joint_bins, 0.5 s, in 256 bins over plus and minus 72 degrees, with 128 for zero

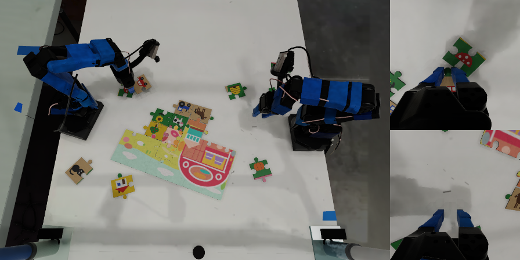R joints 17 -50 62 66 17, 28 -175 58, 5 20 -98, -3 98 20, 18. L joints -53 -15 44 62 87, 101 199 38, -1 1 -100, 83 56 0, 10. Camera -262 -18 636, 37 2 -93, 8 -100 1

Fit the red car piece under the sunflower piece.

128 128 128 128 128 39 165 175 71 138 219 18
